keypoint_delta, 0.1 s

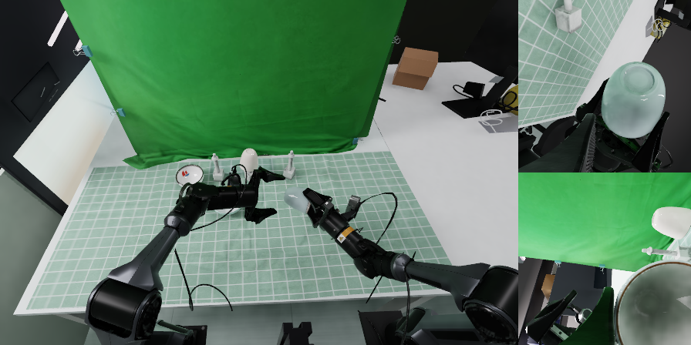R 130 625 407, -61 0 80, 10 99 8, 73. L 33 589 404, 87 39 31, 21 -85 49, 99. Camera 855, -2 77 63, 100 2 0

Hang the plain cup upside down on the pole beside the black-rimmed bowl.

R500495500502501500498488502 L501501499502497501499503495
